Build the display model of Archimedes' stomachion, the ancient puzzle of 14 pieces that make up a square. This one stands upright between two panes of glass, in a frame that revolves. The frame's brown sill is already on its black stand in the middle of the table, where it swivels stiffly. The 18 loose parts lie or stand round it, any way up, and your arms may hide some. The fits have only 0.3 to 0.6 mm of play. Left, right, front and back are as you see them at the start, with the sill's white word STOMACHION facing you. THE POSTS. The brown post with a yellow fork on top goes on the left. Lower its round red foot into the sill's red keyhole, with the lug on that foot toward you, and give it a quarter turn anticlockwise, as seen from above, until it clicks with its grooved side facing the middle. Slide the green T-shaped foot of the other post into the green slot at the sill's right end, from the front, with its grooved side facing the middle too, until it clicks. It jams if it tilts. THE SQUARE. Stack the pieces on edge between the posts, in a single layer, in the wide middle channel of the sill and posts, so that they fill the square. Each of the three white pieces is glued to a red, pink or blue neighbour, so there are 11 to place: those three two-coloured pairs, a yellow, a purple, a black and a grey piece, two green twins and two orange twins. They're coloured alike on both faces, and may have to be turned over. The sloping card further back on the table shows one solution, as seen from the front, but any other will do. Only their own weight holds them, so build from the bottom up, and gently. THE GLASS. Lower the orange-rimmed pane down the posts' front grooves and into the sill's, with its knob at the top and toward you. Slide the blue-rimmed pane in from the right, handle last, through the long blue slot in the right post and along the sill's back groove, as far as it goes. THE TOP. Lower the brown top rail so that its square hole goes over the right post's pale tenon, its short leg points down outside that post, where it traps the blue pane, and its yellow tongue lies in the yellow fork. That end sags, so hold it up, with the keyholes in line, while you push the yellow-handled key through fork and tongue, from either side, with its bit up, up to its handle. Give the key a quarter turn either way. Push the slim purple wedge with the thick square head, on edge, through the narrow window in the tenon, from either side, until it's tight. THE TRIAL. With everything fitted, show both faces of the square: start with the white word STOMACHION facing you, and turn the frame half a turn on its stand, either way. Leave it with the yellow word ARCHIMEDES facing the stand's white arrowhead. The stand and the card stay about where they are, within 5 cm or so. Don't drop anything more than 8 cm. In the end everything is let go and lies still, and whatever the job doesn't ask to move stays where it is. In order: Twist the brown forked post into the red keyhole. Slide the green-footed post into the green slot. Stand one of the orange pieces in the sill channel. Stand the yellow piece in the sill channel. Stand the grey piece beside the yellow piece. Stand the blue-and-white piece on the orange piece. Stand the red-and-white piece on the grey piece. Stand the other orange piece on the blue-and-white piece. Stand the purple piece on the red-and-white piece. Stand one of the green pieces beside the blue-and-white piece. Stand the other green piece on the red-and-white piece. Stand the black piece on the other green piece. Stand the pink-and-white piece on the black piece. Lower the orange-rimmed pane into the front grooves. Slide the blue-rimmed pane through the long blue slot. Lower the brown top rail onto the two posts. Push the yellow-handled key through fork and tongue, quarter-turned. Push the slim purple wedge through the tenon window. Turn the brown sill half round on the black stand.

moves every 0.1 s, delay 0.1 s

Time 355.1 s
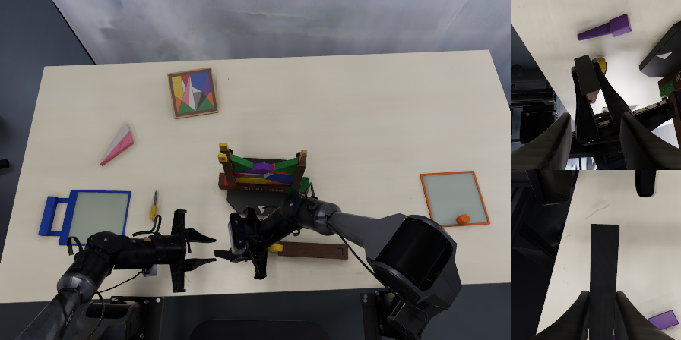C568 R485712281439574471483524596015 L475695282576564510499487599033

L487491511541514513500
R500487508501501501490 L487490511541514514500
R500474516502501501490 L486491511540514514500
R503461527505502500490 L486491509539514515500
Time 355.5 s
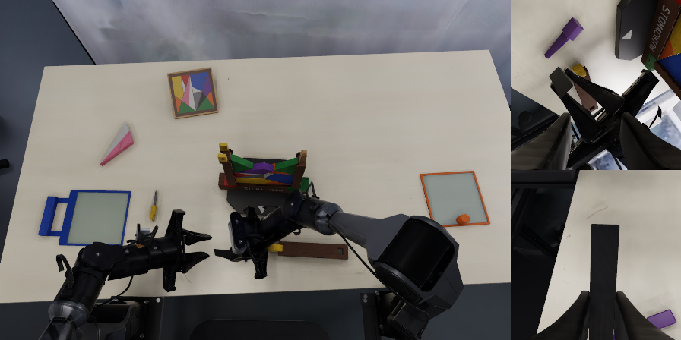C568 R485710282439574471483524596015 L472691284572565525519447583033

R506453534507502499490 L486491509539514516500
R513450540509505496490 L486490509539513518500
R519449543510507494490 L485490510540512519500
R525450546511511492490 L485489510540511519500
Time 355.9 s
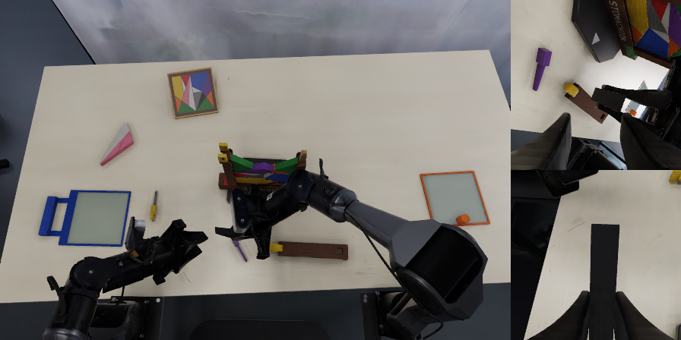C568 R488695292439576479487516598015 L469686285567562540541424550033

R529453548512513491490 L485488509539511520500
R530462551511514492490 L485487509538510521500
R530469555510513492490 L485486509538509522500
R521487555507509495490 L485485508538508522500
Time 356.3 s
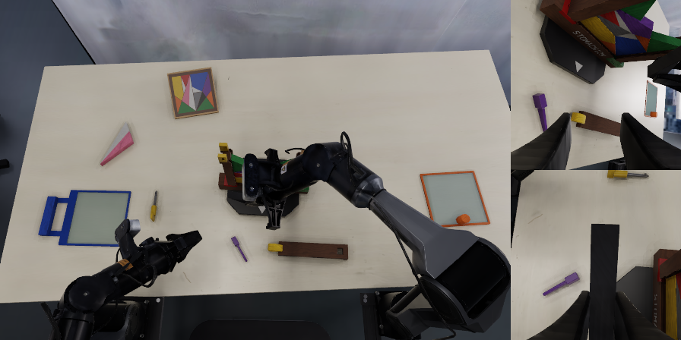C568 R496681308444583497501505600015 L466682287562555556561421510033

R513502553504505498490 L485484507538507523500
R505512545 L485484507535506522500
R502513540 L486485507532504520500
R495508525 L487486506526502517500
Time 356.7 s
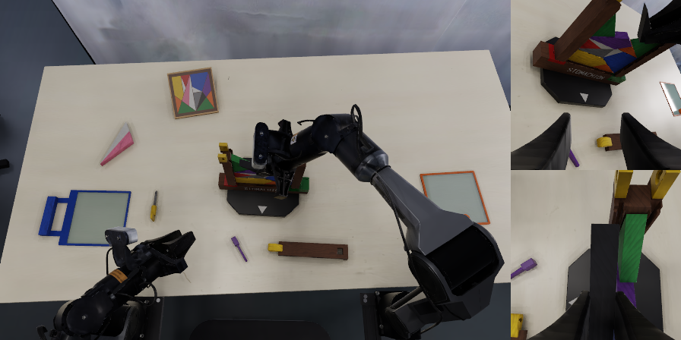C568 R501680324448585504507500600015 L463677287557545568576440476033

R490506514 L489488505522501514500
R490504506 L492492505514500509500
R491502504 L494495505509499506500
R493501503 L495496505505498503500
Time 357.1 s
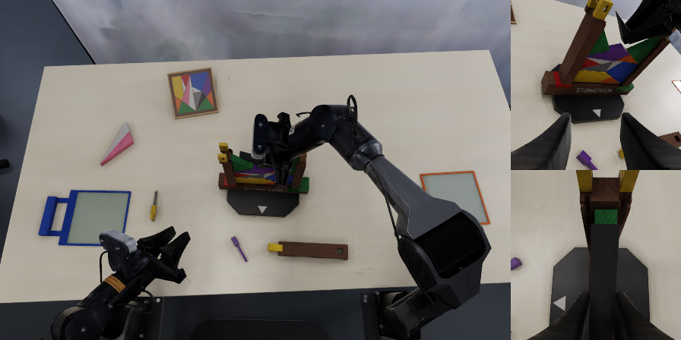C568 R501682328448585504507500600015 L461674287555539574582456462033

R493501503 L495496505504497502500
R493501503 L496497505504497501500
R493501503 L496497504504497501500
R494500502 L496497504503497501500
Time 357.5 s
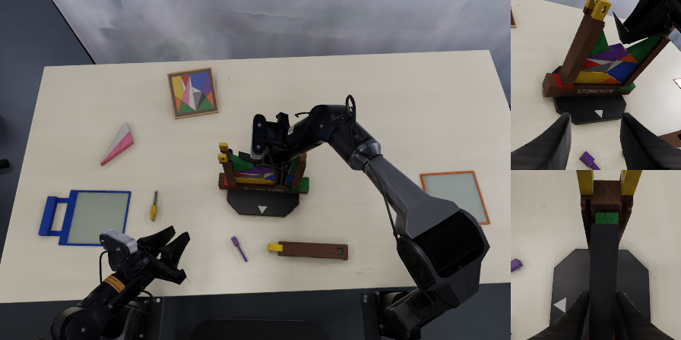C568 R500682328448585503507501600015 L461674287554539574582459461033

R497500502 L498497503
R498499502 L500498501
R499500502
hold
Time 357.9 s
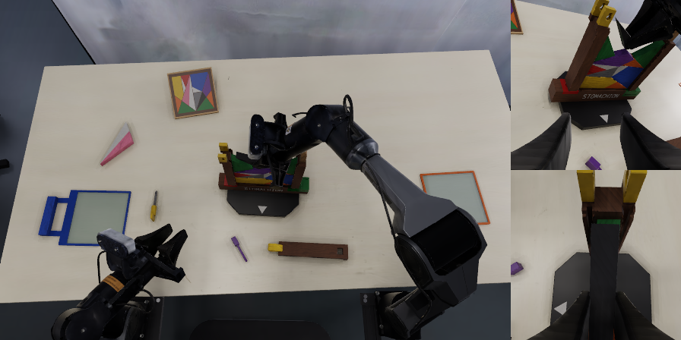C568 R499682328447585503506501600015 L460674288553538576584460462033

hold
hold
hold
hold
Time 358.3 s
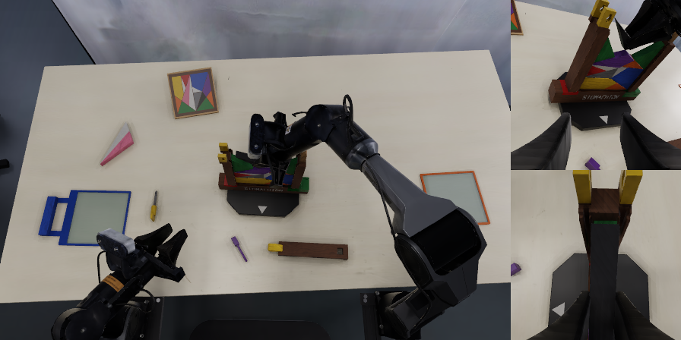C568 R499682329447585503507500600015 L460674289552537577583460462033

R498501500501499499490 L501500499
R496503501
R494503502
R493504502
R496503502
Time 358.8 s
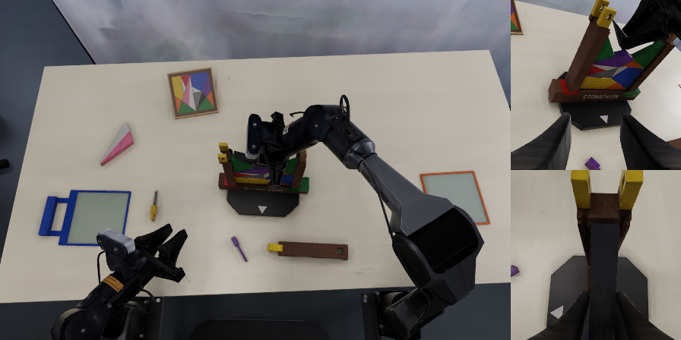C568 R497683329447585503506500600015 L460674288553537576583460462033

R499505501
R502507501
R503507501
R503509500
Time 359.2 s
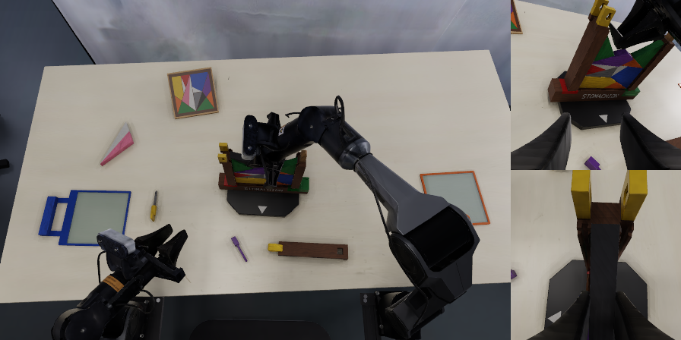C568 R496683329447584504505499600015 L460674288553538576583460462033

R503511499
R503509499
R503506499
R502504499
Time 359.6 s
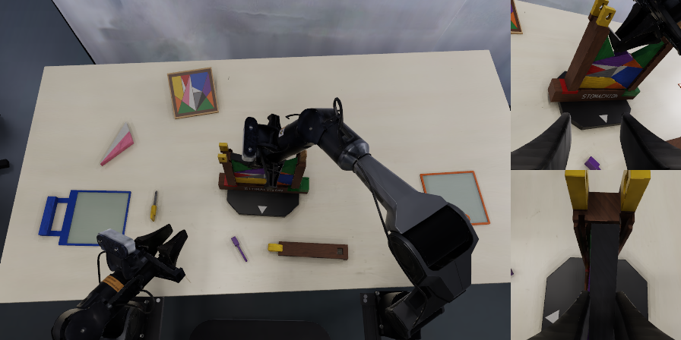C568 R496686329447585504506499600015 L460674288553538576583460462033

R502503499
R502503499
R502503499
R502503499
R502502499
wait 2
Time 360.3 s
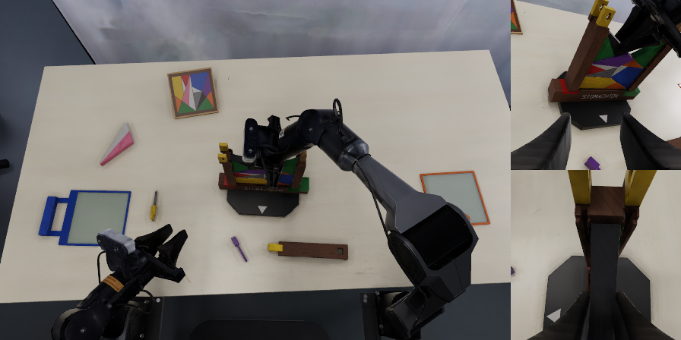C568 R496686329448585503505499600015 L460674288553537576583460462033

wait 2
R500499501500500500520
R500499500500500500520
R500499500500500500515
hold
